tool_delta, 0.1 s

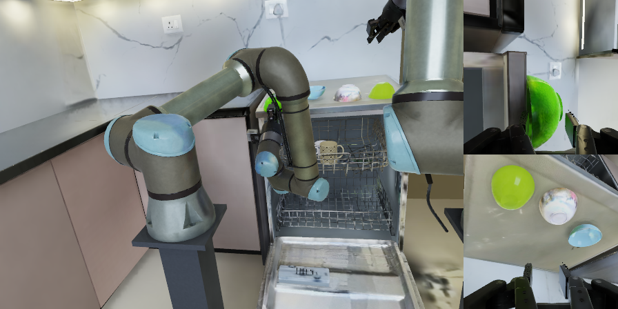R 502 76 1229, -19 63 75, -97 0 -24, 35. L 133 293 1254, 23 -41 88, -10 -91 -39, 46. Camera -329, -4 34 94, 99 12 0

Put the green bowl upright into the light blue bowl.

R500500500500500500499 L500523512500500500499
